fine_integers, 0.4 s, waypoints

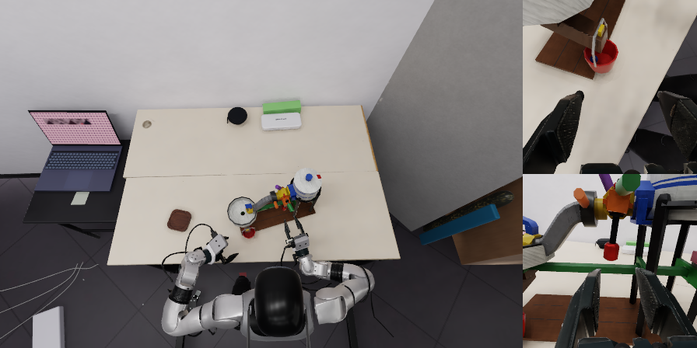R 293 -65 143, 94 30 16, 30 -95 5, 34. L 210 164 96, 39 -68 -62, -83 -55 8, 70. Camera 20 39 1116, 44 0 -90, -2 -100 -1
29267,-6537,14333,-18800,-3444,-22352,3399,21019,16385,9631,22014,-11262,9997,6979

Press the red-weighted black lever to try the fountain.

29309,-6922,14121,-19042,-3356,-22388,3502,21079,16353,9559,22031,-11246,10005,7016
